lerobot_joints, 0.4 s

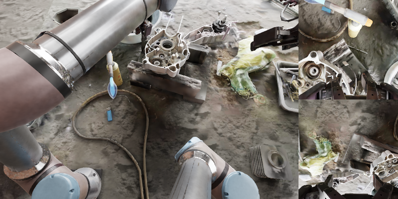R joints 45 -125 109 -94 -69 -41, 381 -340 437, 49 2 -87, -2 100 1, 88. L joints 57 -67 72 -94 -90 24, 618 29 271, -1 -1 -100, 83 55 -1, 46. Camera 73 1 744, 42 -1 -91, -1 -100 1
{"right_j1.pos": 45.4, "right_j2.pos": -125.4, "right_j3.pos": 109.3, "right_j4.pos": -94.4, "right_j5.pos": -69.4, "right_j6.pos": -41.2, "right_grip.pos": 100, "left_j1.pos": 56.6, "left_j2.pos": -67.3, "left_j3.pos": 72.0, "left_j4.pos": -94.4, "left_j5.pos": -90.1, "left_j6.pos": 23.6, "left_grip.pos": 53}

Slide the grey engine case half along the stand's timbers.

{"right_j1.pos": 45.4, "right_j2.pos": -125.4, "right_j3.pos": 109.3, "right_j4.pos": -94.4, "right_j5.pos": -69.4, "right_j6.pos": -41.2, "right_grip.pos": 100, "left_j1.pos": 54.8, "left_j2.pos": -64.2, "left_j3.pos": 68.3, "left_j4.pos": -93.6, "left_j5.pos": -90.0, "left_j6.pos": 0.3, "left_grip.pos": 52}
